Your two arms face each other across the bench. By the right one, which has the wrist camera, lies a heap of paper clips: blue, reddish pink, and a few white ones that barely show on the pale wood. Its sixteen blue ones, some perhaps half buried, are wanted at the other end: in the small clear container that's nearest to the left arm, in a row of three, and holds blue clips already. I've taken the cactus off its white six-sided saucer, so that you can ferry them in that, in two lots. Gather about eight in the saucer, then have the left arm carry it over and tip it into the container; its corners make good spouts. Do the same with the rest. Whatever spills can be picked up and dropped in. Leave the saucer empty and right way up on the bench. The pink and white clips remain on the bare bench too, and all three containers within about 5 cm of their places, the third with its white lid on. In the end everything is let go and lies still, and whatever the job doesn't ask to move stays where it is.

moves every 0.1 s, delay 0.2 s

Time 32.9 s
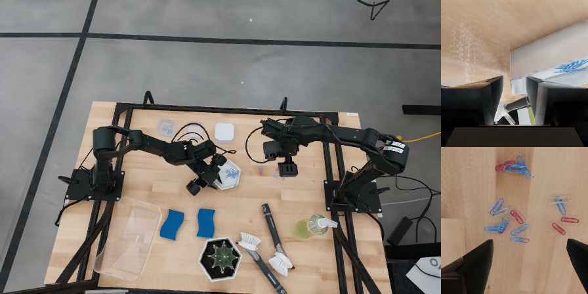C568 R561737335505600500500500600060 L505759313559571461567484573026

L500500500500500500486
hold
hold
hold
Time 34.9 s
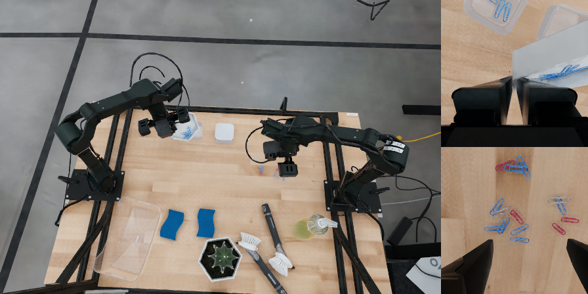C568 R561737335505600500500500600060 L453736363514599493596488526003

L457505543522503507497
L458510541521501507497
L470510530514500505497
L481508519509500503497
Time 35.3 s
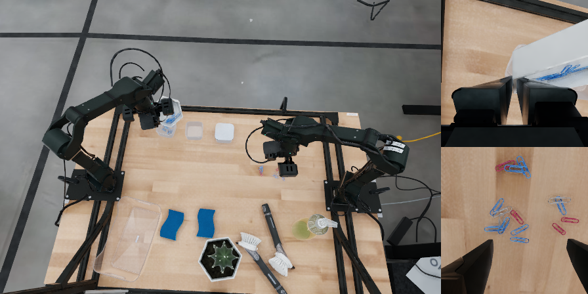C568 R561737335505600500500500600060 L433738383504597525599492515003

L493503508504500500497
L498501503
hold
hold
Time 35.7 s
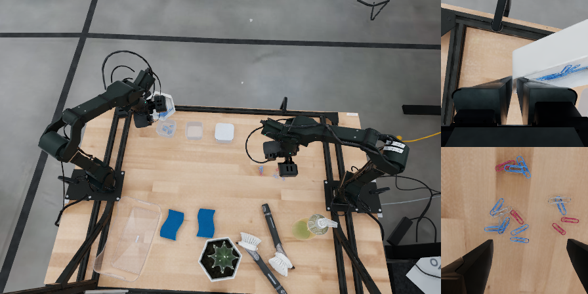C568 R561737335505600500500500600060 L428740388502595532599494514003

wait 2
L502499497507500502497
L504499496514500504497
L504500492521499506497
L504499491525499507497
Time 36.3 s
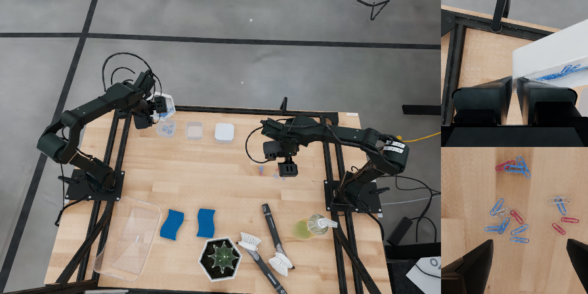C568 R561737335505600500500500600060 L429740388501593537599494513003

L504498489527499508497
L503497489526499507497
L503497488526499507497
L503498487526499508497
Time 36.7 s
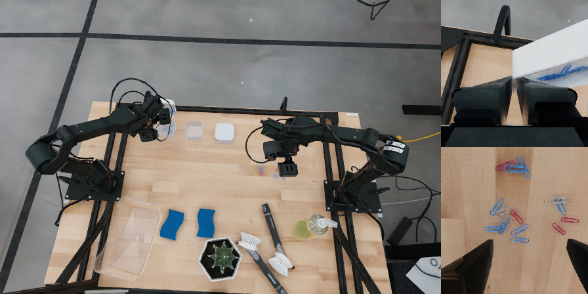C568 R561737335505600500500500600060 L430739385493574567599499512003

L503499488526499508497
L502500489524499507497
L501500492517499504497
L501500495511499503497
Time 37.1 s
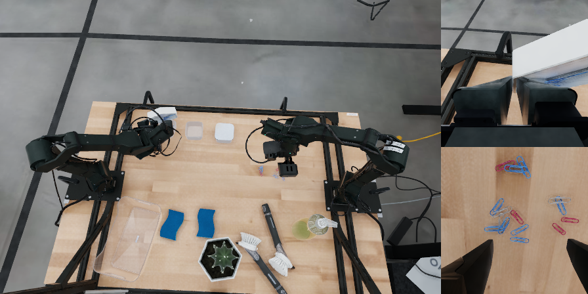C568 R561737335505600500500500600060 L431737382487545588599505512003

L500501498505499502497
hold
hold
hold
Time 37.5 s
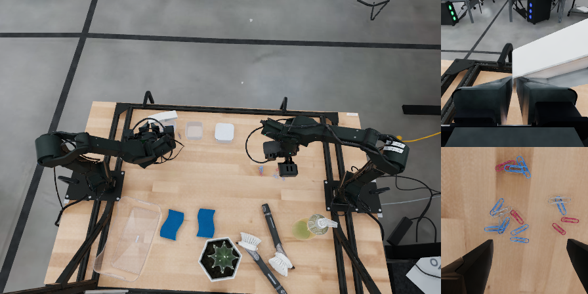C568 R561737335505600500500500600060 L431737380485532594599506514003

hold
hold
hold
R500500500501500499478 L498497504490501497497
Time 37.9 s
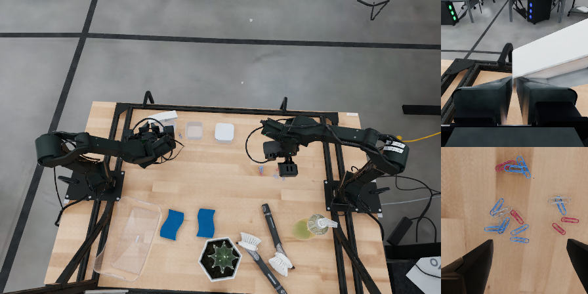C568 R561737335505600500500500600060 L431737380485532594599506514003

R500500499500500499478 L497494509481501494497
R500500500500500500487 L496493516468501490497
R500500501 L495492520460501488497
L494492520456502486497
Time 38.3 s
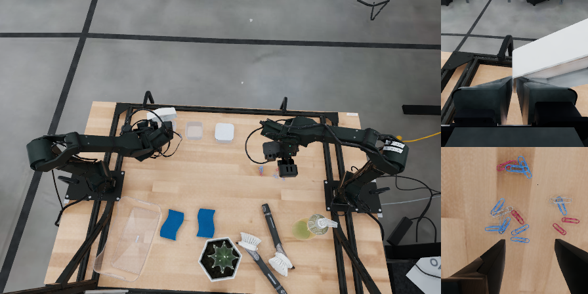C568 R561737335505600500499500600039 L430736383487549586599504513003

L494491519456502486497
L513491496460501488497
L532490474464501489497
L546496458470499490497
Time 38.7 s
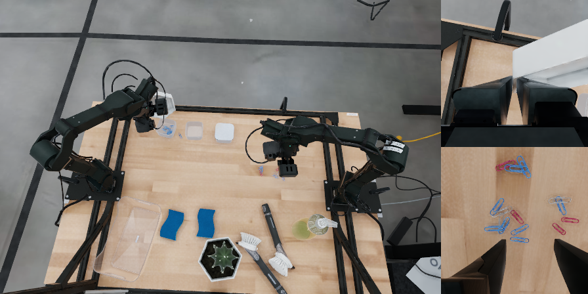C568 R561737335505600500500500600039 L431734387501593536599494513003

L548501454473497491497
L550507452476493491497
L549510453476489490497
L549510453476488489497
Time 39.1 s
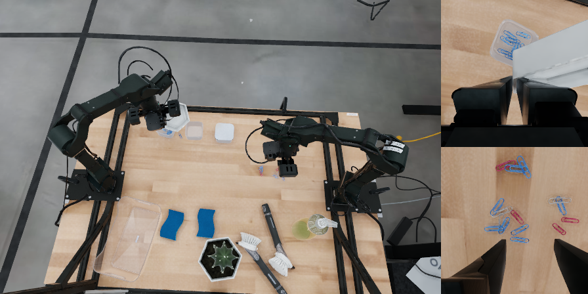C568 R561737335505600500500500600039 L447734369510599503597489520003

L549507453476488488497
L549507453477488487497
L550509452479488487497
R503505500500509500500 L551510452481488488497
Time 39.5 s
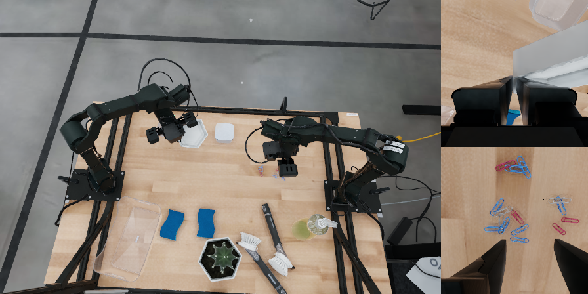C568 R561737335505600500500500600039 L470737346529591471589485543003

R505510500500519500500 L551510452483488488497
R510518499499533500500 L550514453486488489497
R512523499499542501500 L550518453489487491497
R514525499499546501500 L542531461493488494497
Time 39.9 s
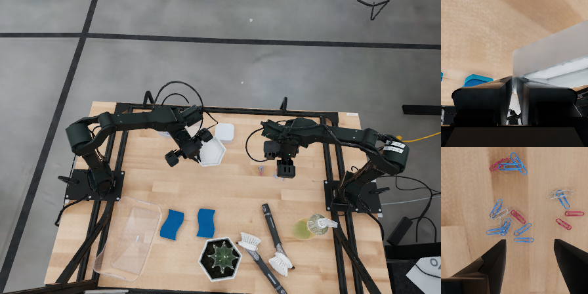C568 R562740335505600499518500598039 L488741329547578459579484559003

R514524499499546501500 L535542469496490496497
R513524499499544501500 L520538483499495498497
R513524500499543501500 L510526492
R509517500500532501500 L504512498
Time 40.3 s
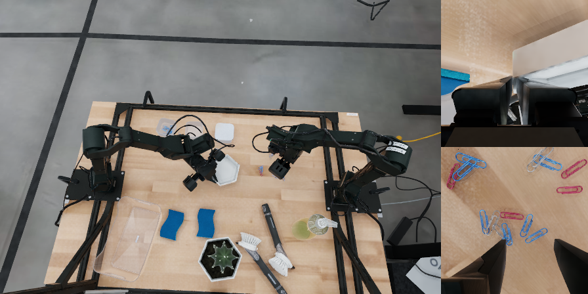C568 R567749335504600496572500569039 L504754314558571461568485572003

R506512499500521500500 L501506500
R503506499500508500500
R501502500
hold
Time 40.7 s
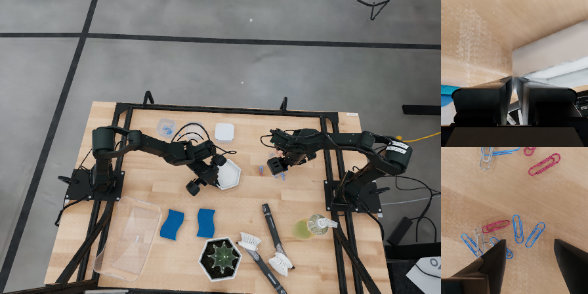C568 R570756336502600496594500534039 L505759313559571461567484573003

hold
hold
hold
L501499500500500500525
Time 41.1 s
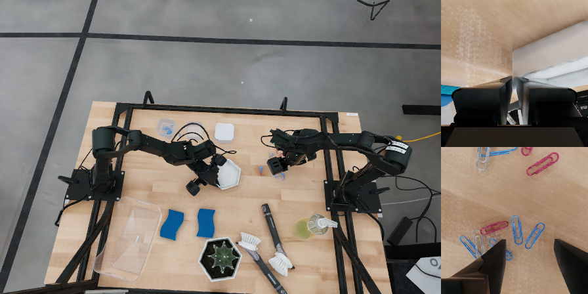C568 R570756336502600496594500535039 L505759313559571461567484573003

L501499500500500500525
L498485501500500500518
L495471503
L483463520500498502500
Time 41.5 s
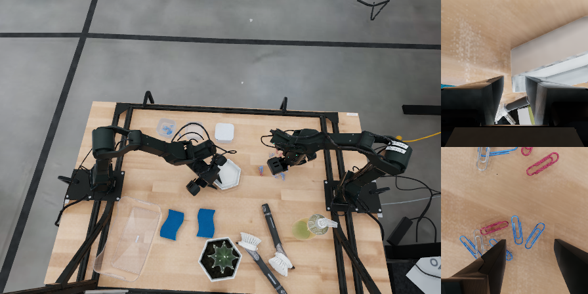C568 R570756336502600496594500535039 L505758313559571461567484573026

L471463534500496505500
L462475548500493507500
L459486553501491507500
L457495556501491508500
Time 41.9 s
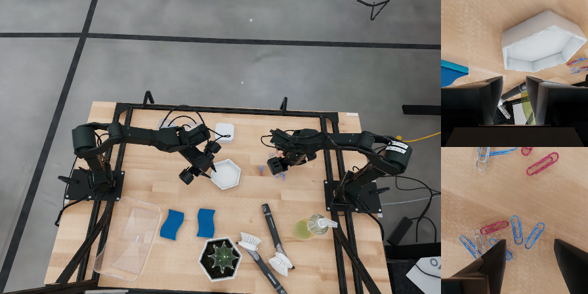C568 R570756336502600496594500535039 L498745323557573464565487575027

L457498556500491508500
L457504555500492508500
L457508556501491508500
L458512553501492508500
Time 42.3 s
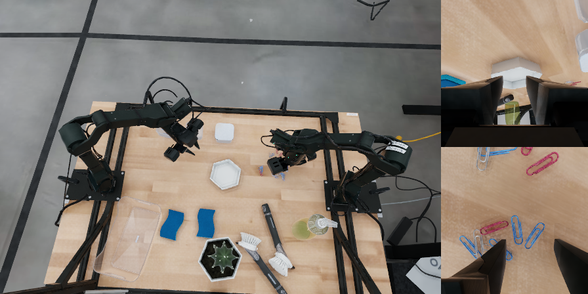C568 R570756336502600496594500535039 L479743349553580472555493583027

L459514551500492508500
L470512537500494506500
L481509524500496504500
L493505510
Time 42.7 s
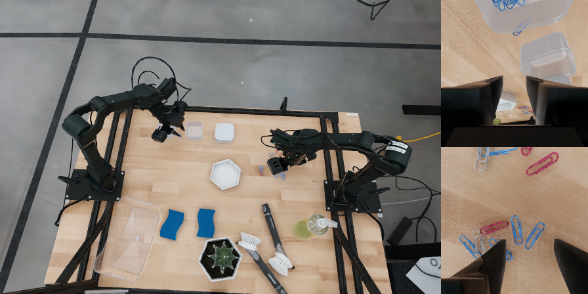C568 R570756336502600496594500535039 L465747367548585478547497588027

L497501504
hold
hold
hold
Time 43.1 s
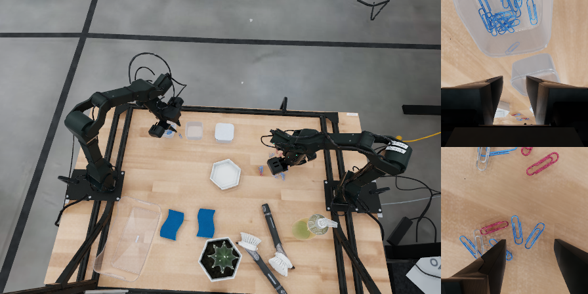C568 R570756336502600496594500535039 L462749372546586479545498589027

hold
L500502500507502514500
L501504501514503528500
L500509501517502534500
L500513501517499533500
L500520501511499520500
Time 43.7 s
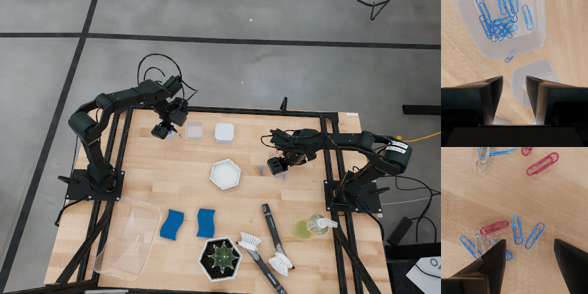C568 R570756336502600496594500535039 L461752372518598492549498587027

L500524500504499508500
L499522501
L500517501
L500511501
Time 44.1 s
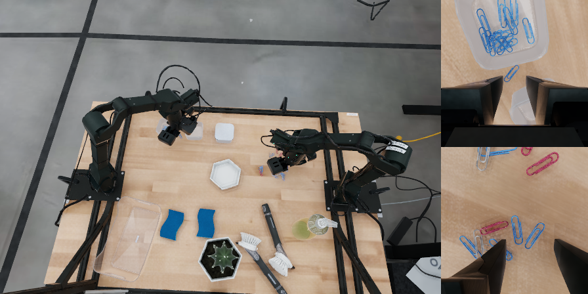C568 R570756336502600496594500535039 L460759373500600502548498588027

L500508500
L500506500
L500506499
L500503500
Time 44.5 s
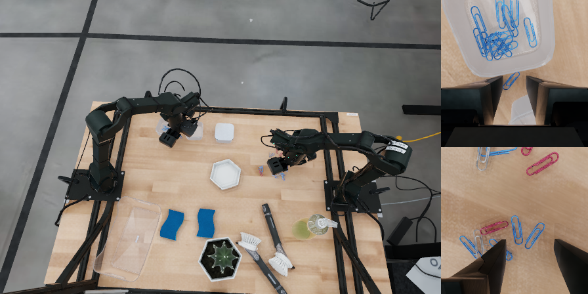C568 R570756336502600496594500535039 L460764373500600502548498588027

L499503500
L499502500
hold
L500502499
L500502500
L500502500
L500502500
L500502500
L499502500
L499502500
L499502500
hold
L500502499
L500502499
L499502500
L499502500500500501472
L500502499500500501472
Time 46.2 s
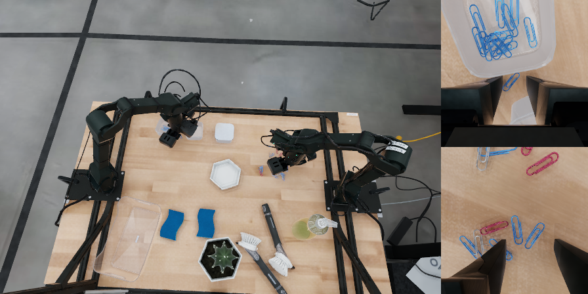C568 R570756336502600496594500535039 L460764373500600502548498588027

L500500501500500500485
L499500500500500500492
L500500500500500500492
L500501500500500500492
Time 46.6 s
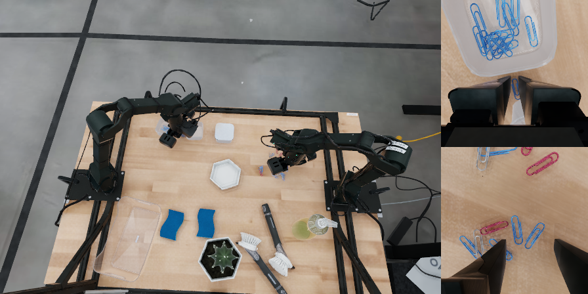C568 R570756336502600496594500535039 L460764373500600502548499587008

L500492500
L499483499
L500470500
L499461500
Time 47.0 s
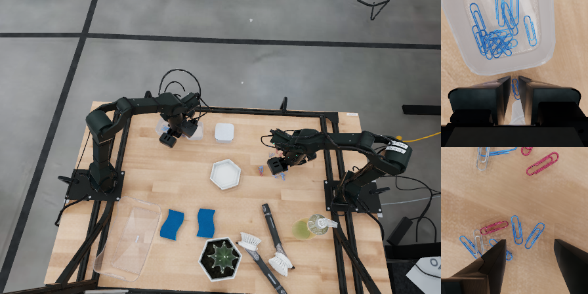C568 R570756336502600496594500535039 L461761373500600502548498587008

L488466504497500494492
L477475508494500488492
L468490512492500484492
L465498513492501483492
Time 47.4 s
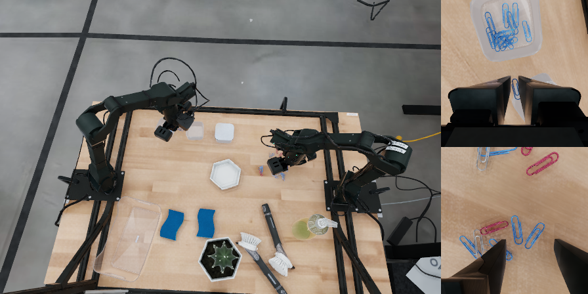C568 R570756336502600496594500535039 L458749374505600499548499588008

L473515510492501484493
L484527506492501485493
L495525502495500491493
L498518500498500497493
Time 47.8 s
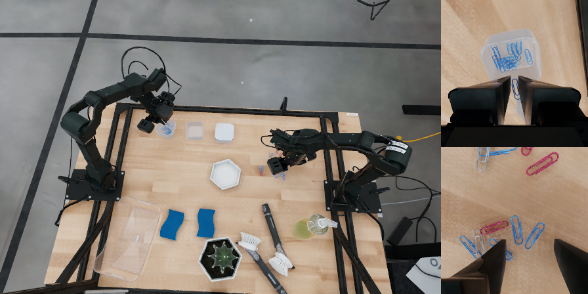C568 R570756336502600496594500535039 L447752378529595486548498588008

L501508499
L500503500
hold
hold
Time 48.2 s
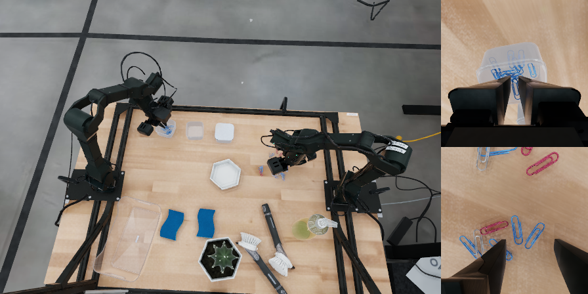C568 R570756336502600496594500535039 L446757378532593484548499588008

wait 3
R500508500 L500500499500500500514
R500515500 L500500500500500500513
R500514500 L500487500500500500510
R500508500 L500473500
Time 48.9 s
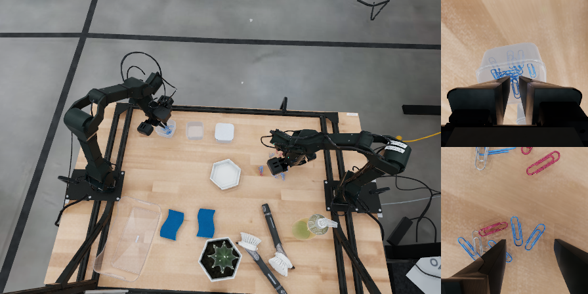C568 R570759336502600496594500535039 L446757378532593484548499588019

R500503499 L507464487499503495500
L515461476498507491500
L527475461496511485500
L533490453495513481500
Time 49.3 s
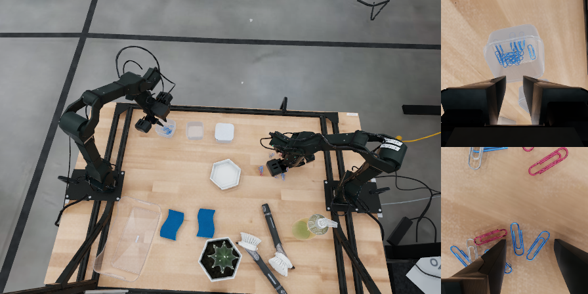C568 R570761336502600496594500535039 L448746375535592482550497586019

L534498449495514480500
L533497450495513480500
L524497463496510486500
L516498476497507491500
